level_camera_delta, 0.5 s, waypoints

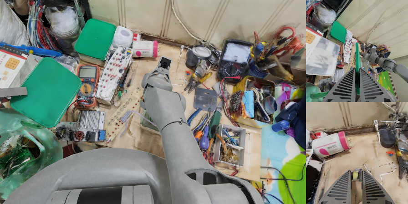R 74 806 408, 8 82 57, 95 11 -30, 31. L -307 544 221, 75 53 39, 63 -75 -20, 9. Camera 835, 7 94 35, 100 -7 0

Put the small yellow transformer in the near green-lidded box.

R500485496499500500493 L500500500500500500491
